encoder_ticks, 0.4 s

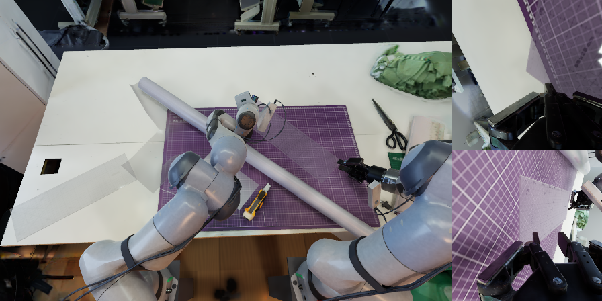R joints -34 21 -12 -138 77 112 -69, 426 -469 63, 57 66 -50, 32 38 87, 36. L joints -48 68 26 -76 -8 183 -102, 774 -116 21, 70 -16 -69, -60 38 -70, 0. Camera 8 32 1056, 45 -1 -89, -3 -100 0
1658,2288,1908,472,2919,3322,1268,36,1496,2827,2345,1187,1951,4125,888,0

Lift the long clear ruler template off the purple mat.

1658,2288,1908,472,2919,3322,1268,36,1538,2836,2310,1179,1956,4123,920,0
